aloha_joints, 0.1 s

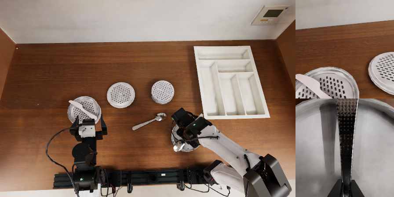R joints 34 76 38 -50 10 78, 175 -164 60, 10 -12 -99, -70 -71 2, 7. L joints 2 4 1 -7 -3 8, 245 270 168, 98 10 -19, 8 -99 -13, 93. Camera 35 45 931, 36 -3 -93, -3 -100 2
[0.039, 0.066, 0.016, -0.115, -0.050, 0.131, 1.00, 0.585, 1.331, 0.663, -0.881, 0.168, 1.357, 0.07]

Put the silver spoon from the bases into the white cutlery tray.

[0.039, 0.066, 0.016, -0.115, -0.050, 0.131, 1.00, 0.540, 1.292, 0.715, -0.958, 0.164, 1.294, 0.00]
